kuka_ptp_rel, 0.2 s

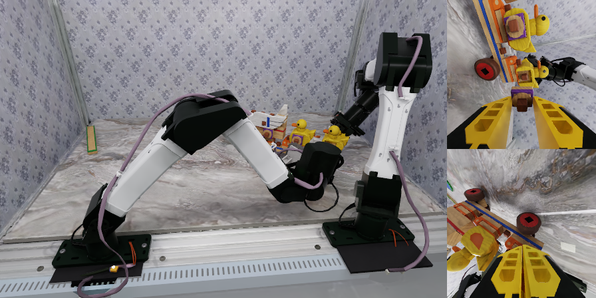R joints -23 113 83 -83 -34 -7, 297 -327 90, -9 63 -77, -41 -73 -55, 0. L joints -85 136 82 43 -51 -89, 179 -260 108, 83 -55 -11, 0 -19 98, 30. Camera -441 78 510, 86 -8 -50, -9 -100 0

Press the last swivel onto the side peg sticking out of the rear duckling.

L: PTP_REL {A1 0.93, A2 5.47, A3 4.06, A4 1.44, A5 0.72, A6 0.00}
L: GRIP(0.0)
